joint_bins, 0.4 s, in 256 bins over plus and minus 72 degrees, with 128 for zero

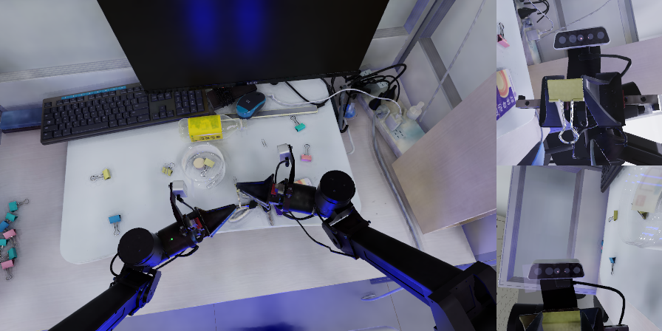R joints 22 101 48 50 -48 77, 371 -18 199, 34 94 -4, 15 -10 -98, 24. L joints -27 99 38 65 42 -84, 330 10 193, 35 -93 5, -15 -1 99, 32. Camera 151 -3 814, 40 -5 -92, -13 -99 0

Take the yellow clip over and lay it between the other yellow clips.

128 128 128 128 128 128 51 126 130 132 127 126 128 92
